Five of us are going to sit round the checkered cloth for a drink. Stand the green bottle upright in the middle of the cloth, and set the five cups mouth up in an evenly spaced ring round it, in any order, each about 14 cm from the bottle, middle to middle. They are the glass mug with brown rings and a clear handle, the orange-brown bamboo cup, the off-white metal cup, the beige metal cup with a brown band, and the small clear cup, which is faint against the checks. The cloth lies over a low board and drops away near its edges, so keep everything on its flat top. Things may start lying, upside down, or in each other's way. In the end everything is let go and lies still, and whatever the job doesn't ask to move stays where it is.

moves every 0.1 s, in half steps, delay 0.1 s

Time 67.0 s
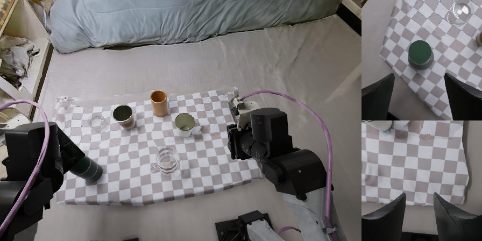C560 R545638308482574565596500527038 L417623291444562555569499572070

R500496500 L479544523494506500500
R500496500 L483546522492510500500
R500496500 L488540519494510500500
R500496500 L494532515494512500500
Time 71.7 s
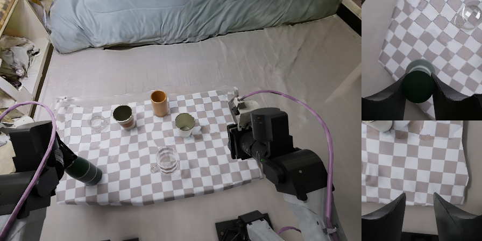C560 R545637308482574565596500527038 L411632295444566551569503572031

L505408520512506501490
L510406522514508502490
L534418535515526500490
L558432546513540499490
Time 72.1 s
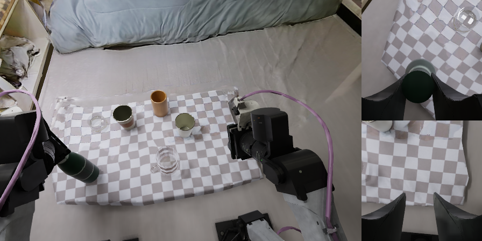C560 R545637308482574565596500527038 L411621296445565553570501571031

L592442564513562499490
L613446576513578499490
L626450584515586500490
L633450588516590502490
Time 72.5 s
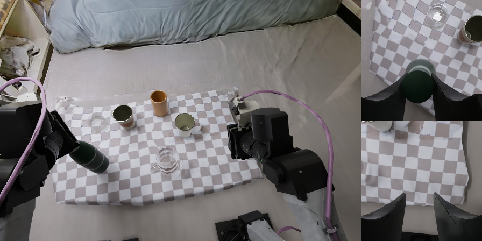C560 R545637308482574565596500527038 L423618304462564567586498551031

L640454584515590504490
L643456581517592507490
L646460577521590506490
L650464572523590507490
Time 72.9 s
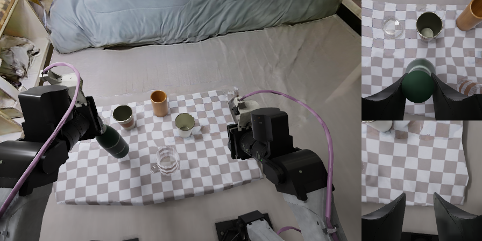C560 R545637308482574565596500527038 L442617318492561579599497512031

L646476563521586506490
L640488557517582505490
L623502550513570504490
L608510544512560503490
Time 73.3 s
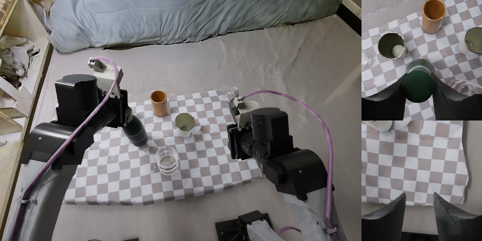C560 R545637308482574565596500527038 L462622330522559577596500472031

L582510534508544502490
L561516528504532501490
L543516523502522501490
L537514523500518500490
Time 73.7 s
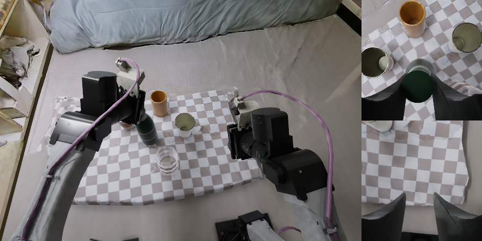C560 R545637308482574565596500527038 L469629335531562572592500461031

L536514521500516500490
L536514521500516500490
L535504516502516499490
L533504514501516498490
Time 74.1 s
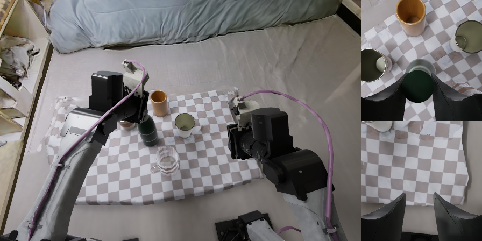C560 R545637308482574565596500527038 L470633337530565570592500460031

L533504514501516498490
L532504511501516498490
L530504511501514498490
L531504509501514498490
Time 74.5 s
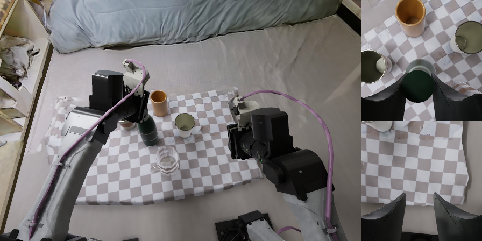C560 R545637308482574565596500527038 L470633337531564570591500459031

L531504509501514498490
L531504509501514498490
L531504509501514498490
L530504511501514498490
L529504508501512498490
L522504502499510498490
L518504501499508498490
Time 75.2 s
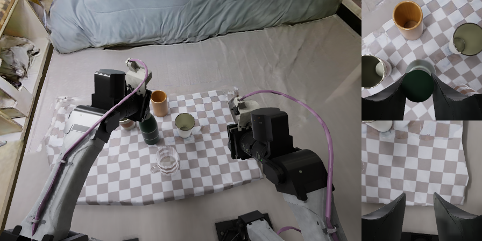C560 R545637308482574565596500527038 L471633338533564570590501457031

L516504501499506498490
L516504501499506498490
L516492496501506496490
L515480492504506495490
L515466485508506494490
L514450479512506493490
L518442474514506494490
L520434468517506492490
L515434471517504492490
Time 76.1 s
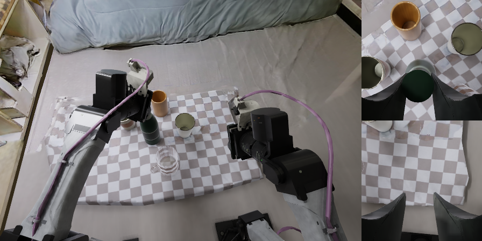C560 R545637308482574565596500527038 L473633338534564569589501455031

L506432471517502492490
L503436476517502492490
L502442478514502494490
L505450483512502493490
